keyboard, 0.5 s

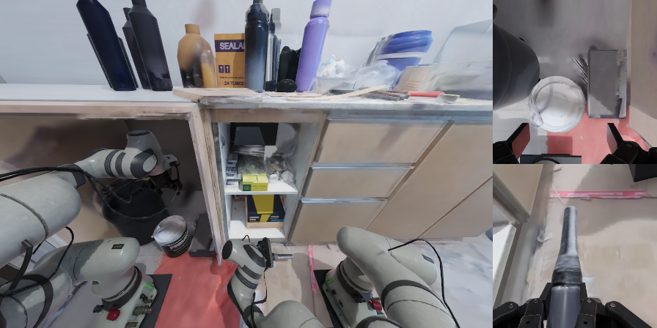R 142 857 375, 62 75 24, 4 28 -96, 34. L -387 520 517, -1 99 14, 100 1 4, 88. Camera 949, 1 54 84, 100 -2 0

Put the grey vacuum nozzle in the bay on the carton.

R> a36 r8 s40 k1 q6 x33
